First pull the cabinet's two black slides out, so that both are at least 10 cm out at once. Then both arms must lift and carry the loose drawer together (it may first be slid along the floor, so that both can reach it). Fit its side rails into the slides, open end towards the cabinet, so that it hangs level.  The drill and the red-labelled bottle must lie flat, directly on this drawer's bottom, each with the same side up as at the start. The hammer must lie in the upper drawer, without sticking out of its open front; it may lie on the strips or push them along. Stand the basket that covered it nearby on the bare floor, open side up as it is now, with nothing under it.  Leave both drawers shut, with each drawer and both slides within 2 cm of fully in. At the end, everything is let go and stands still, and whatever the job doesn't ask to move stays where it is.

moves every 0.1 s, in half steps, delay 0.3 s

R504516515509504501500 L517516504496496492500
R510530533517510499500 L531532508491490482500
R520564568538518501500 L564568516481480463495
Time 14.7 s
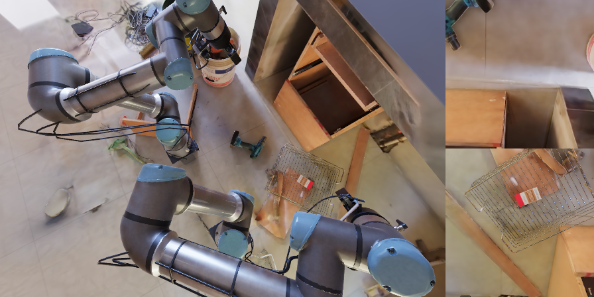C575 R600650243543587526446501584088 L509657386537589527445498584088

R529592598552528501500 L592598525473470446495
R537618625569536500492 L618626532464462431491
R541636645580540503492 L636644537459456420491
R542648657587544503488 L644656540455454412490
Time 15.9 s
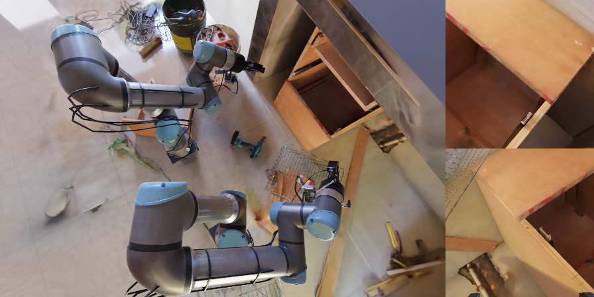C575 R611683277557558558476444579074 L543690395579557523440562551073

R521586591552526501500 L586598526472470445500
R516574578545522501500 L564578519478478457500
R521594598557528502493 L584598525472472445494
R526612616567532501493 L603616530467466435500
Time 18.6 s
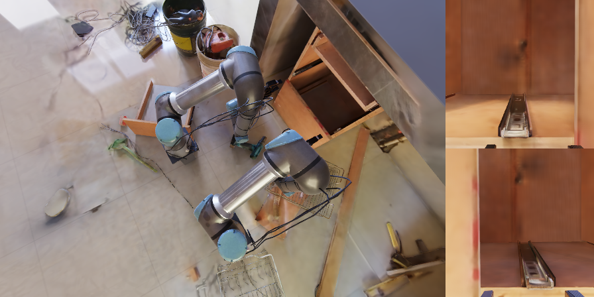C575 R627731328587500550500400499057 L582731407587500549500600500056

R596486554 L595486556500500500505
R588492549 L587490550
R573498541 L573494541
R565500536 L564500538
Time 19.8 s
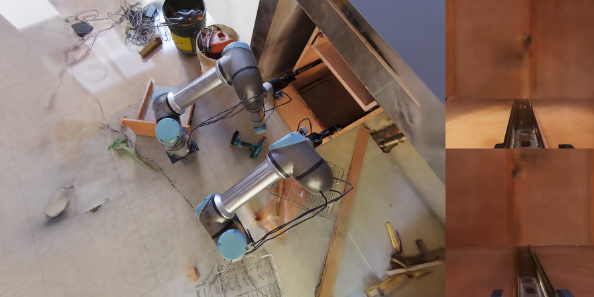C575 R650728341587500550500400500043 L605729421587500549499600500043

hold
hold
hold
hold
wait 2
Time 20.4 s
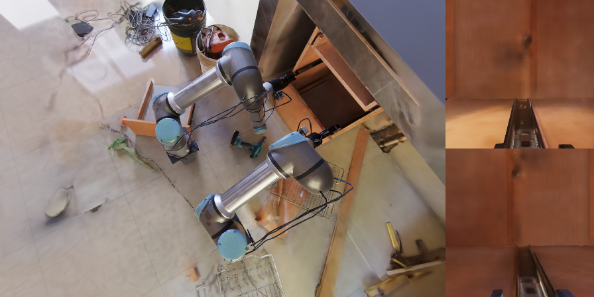C575 R650728341587500550500400500043 L604729420587500549500600500043

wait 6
R487498491 L485500490
R472498481 L469500482
R447498467 L444500468
R426498456 L425500458
R412498449 L412500449
R403498443 L402500445
R400498441 L399500443
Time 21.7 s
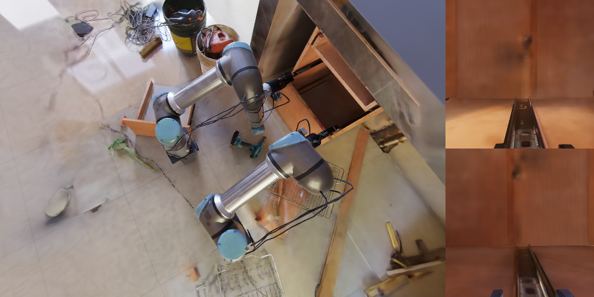C575 R647728339587500550500400500043 L601729418587500549500600500043

R397498439 L397500441
R408498446 L410500448
R421498453 L422500455
R446498466 L444500468
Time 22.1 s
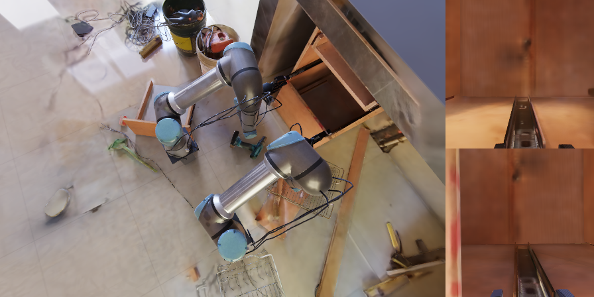C575 R636729333587500550500400500043 L590729412587500549500600500043

R467498478 L466500480
R482498488 L481500490
R493498493 L492500494
R498498496 L497500498
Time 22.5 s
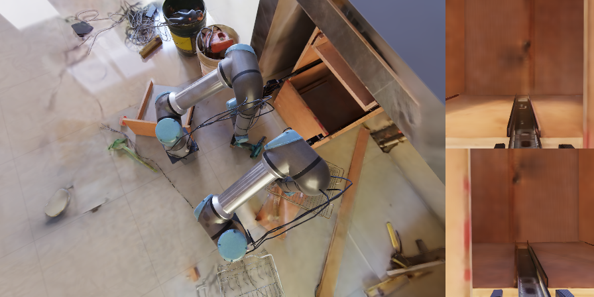C575 R626729327587500550500400500043 L580729406587500549500600500043

L498502499
hold
hold
R499498497500500500533 L498500499500500500533
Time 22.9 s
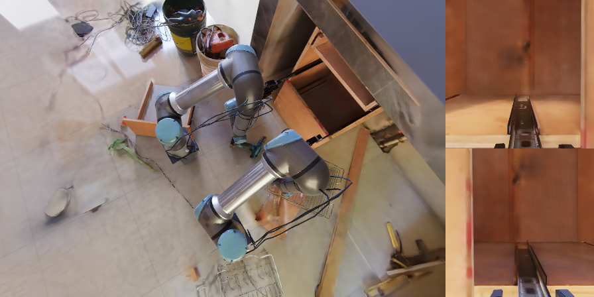C575 R624729326587500550500400500043 L579729406587500549500600500043

R499498497500500500532 L498500499500500500533
R499498497500500500532 L498500499500500500533
R499498497500500500532 L498500499500498500533
R499498497500502500529 L498500499500498500531
R498496499500500500512 L498500499500498500513
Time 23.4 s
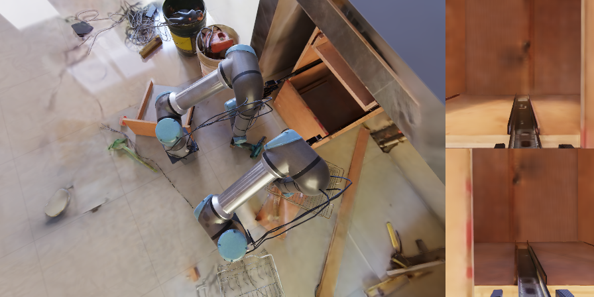C575 R624729326587500550500400500045 L579729405587500549500600500044

hold
hold
R481500490 L479500488
R459500478 L459500478
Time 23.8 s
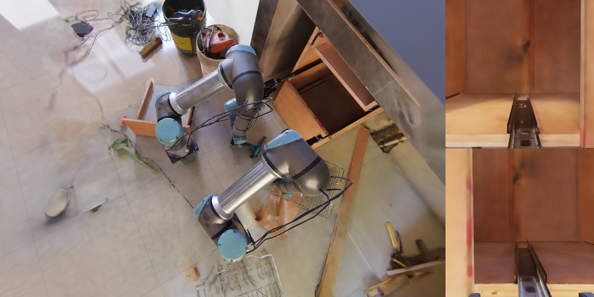C575 R624728326587500550500400500076 L578729405587500550500600500076

R424502466497498501500 L417502466496498502500
R393504455495496504500 L379502458489496505500
R374508469487490513500 L341504486470484516500
R364512489478484519500 L313506518450474525500
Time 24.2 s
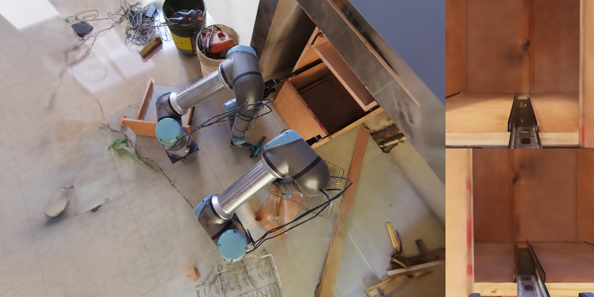C575 R622728325587500550500400500076 L576729404587500550500600500076

R359516510471478526500 L295504549435464533500
R358522526465472532500 L284506568424458538500
R357524535462468535500 L276508582417454541500
R356526539461468537500 L270512583415452542500
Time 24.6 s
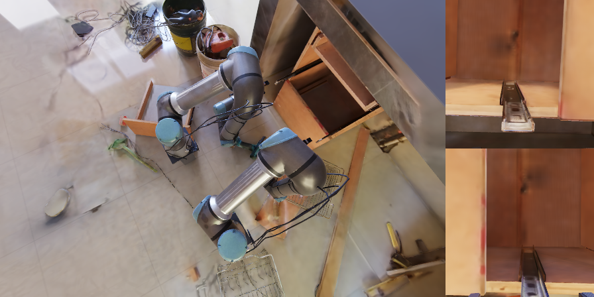C575 R608729321585506553504400504076 L559729402584511554494599489076

R355528541459466537500 L267514583414450544500
R355528541459466537500 L264516581414450544500
R354530543459466537500 L259516578413448541500
R354532543459466537500 L252516578411446540500
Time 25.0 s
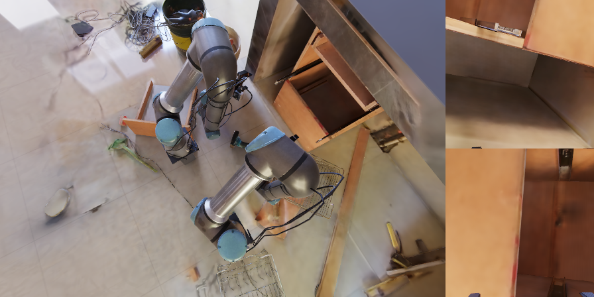C575 R591731325576526560516404521076 L534730412569543559483588456076

R355534541459466537500 L242516574412442535500
R355534541459468537500 L232516572411438532500
R355536541459468537500 L226520563416434526500
R355536541459468537500 L226522556422432520500
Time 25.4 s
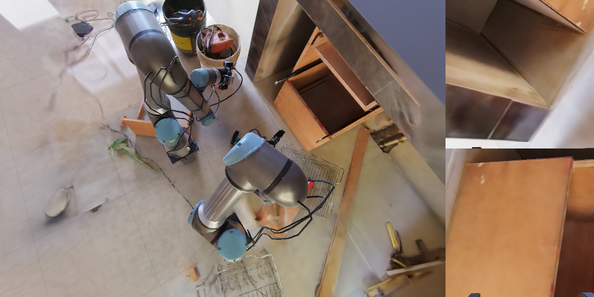C575 R574734331561547564526412539076 L511732421550569553480568430076

R357536542460468538500 L233526544431430514500
R357536542460466538500 L249528535441432509500
R357538542460466538494 L260534528453432502495
R359538543459466537494 L268540524461430501495
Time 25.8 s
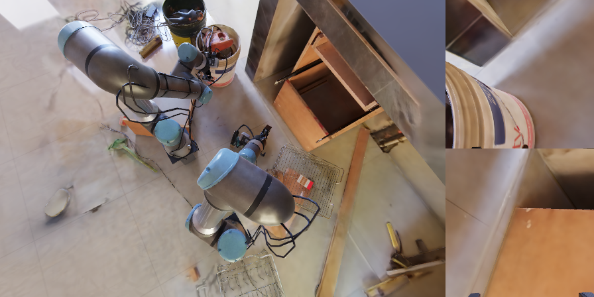C575 R557738336544566561533425558076 L481736430528589537494540408076

R359538543459466537492 L273548517469428496492
R359538543459466537490 L275554514476426493490
R360538541459466537494 L276560508483424489492
R360540541459468537500 L275564502489422488494
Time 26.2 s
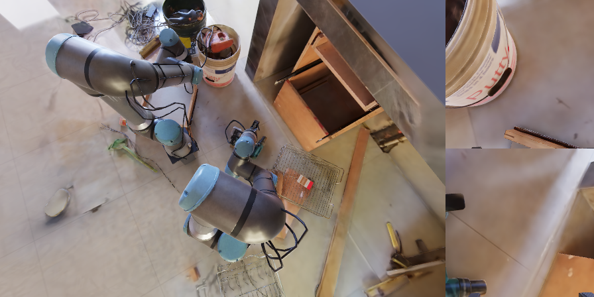C575 R540743341524581553534442574074 L451740434517596523521519404074

R360540541459468537495 L276568498496420485492
R360542541457468539500 L275572492501418484495
R360542541457468539500 L274574490507418483493
R360542541457466539500 L275576488508416484493
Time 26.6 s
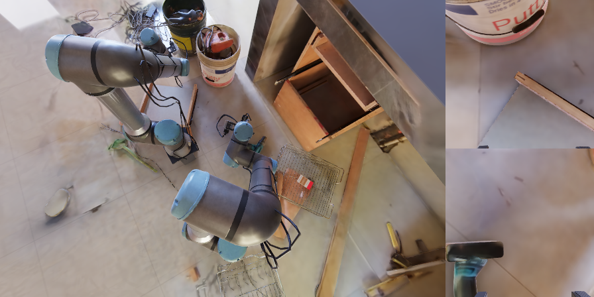C575 R523747346504591540530460587066 L424747436513597520550511414066

R360542541459466537495 L274576487511416483493
R360542541459466537500 L274576487511414483494
R360542541460466538494 L279580483511416483492
R360542541460468538490 L284586482511418483493
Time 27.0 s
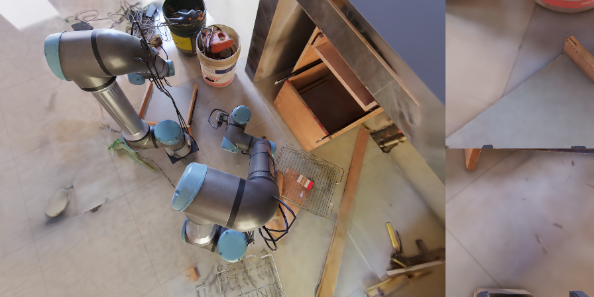C575 R506752351484596523522481596063 L397756435512596525577508436060

R376538535463472533500 L309604474509430487494
R391532531468476529500 L333620466508440488495
R425524520477482521500 L380642457506458492500
R451516513484488513500 L419658449504472493500
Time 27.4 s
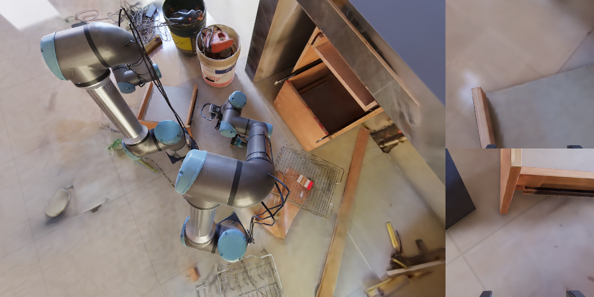C575 R490757356467594504510500599058 L370766433508594533594504467054

R474510507490494508500 L452644454503484495500
R486506503495498504500 L473624458502490497500
R494504501 L485584471
R497504501 L493552481
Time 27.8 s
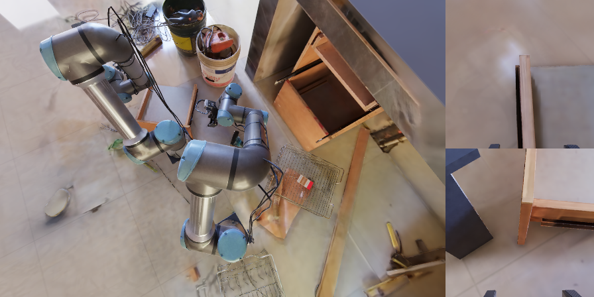C575 R480760359459591491501511599053 L354782429504593536599501486050

R497504501 L497528491
L498514496
L498506499
hold
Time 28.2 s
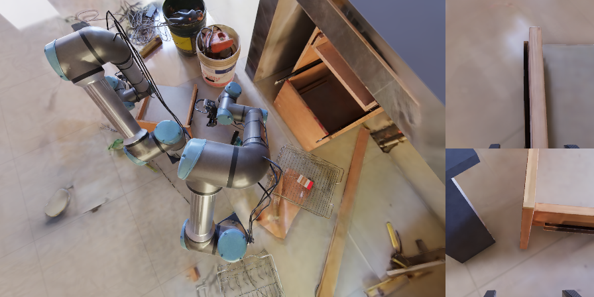C575 R478760360458590489500512599053 L352794425504593537599500489050

hold
hold
hold
hold
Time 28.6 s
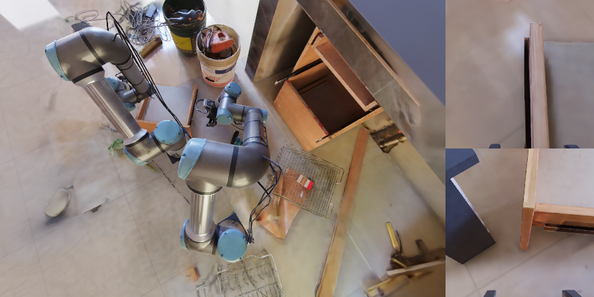C575 R478761360458590489501512599053 L351795424504593537599500490050

hold
L508520503
L517540507
L524566514
L528586519
L524592525
L520592528
L513586528
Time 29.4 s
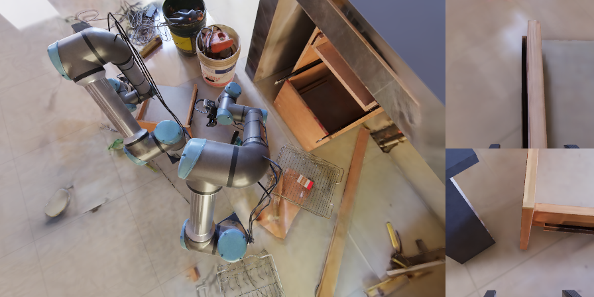C575 R478761360458590489501512599053 L353799425504593537599500490050

L508578527
L506556521
L503538514
L502522508500500500460
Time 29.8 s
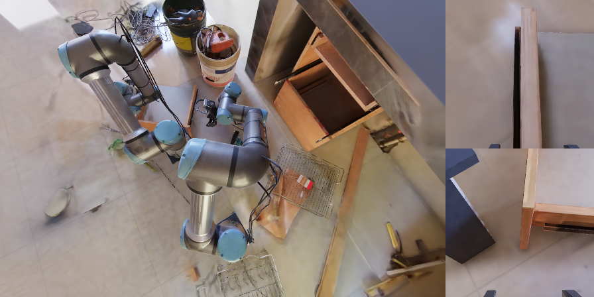C575 R478761360458590489501512599053 L355810428504593537599500490050

L502510504500500500460
L502506501500500500460
hold
L500502500499500502461
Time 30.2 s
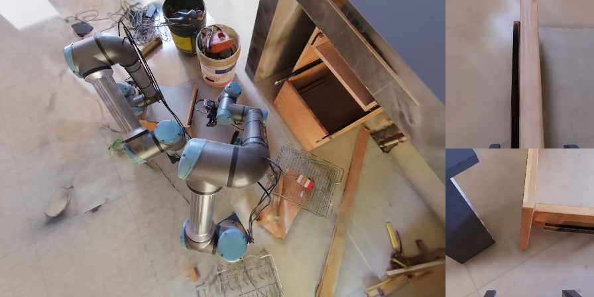C575 R478761360458590489501512599053 L356815430504593537599500490050

L500500500499500502478
L500500500500500500482
L501500498500500500482
L501500498500500500481
